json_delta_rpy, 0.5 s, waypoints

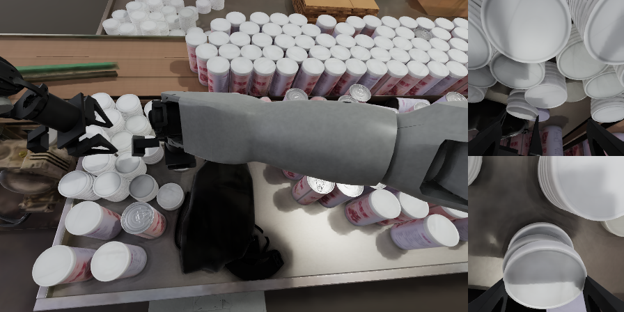R 532 33 41, 18 10 -98, 98 8 19, 64. L 540 185 124, 11 -39 -91, 96 28 0, 75. Camera 259 -60 550, 45 -9 -89, -8 -100 6

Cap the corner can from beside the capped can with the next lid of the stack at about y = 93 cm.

{"right": {"position": {"x": -2.5, "y": -0.4, "z": -3.3}, "rotation": {"roll": 0.1, "pitch": 0.6, "yaw": -0.2}, "grip": 0.67}, "left": {"position": {"x": 0.0, "y": 0.1, "z": 0.0}, "rotation": {"roll": 0.0, "pitch": -0.1, "yaw": 0.1}}}
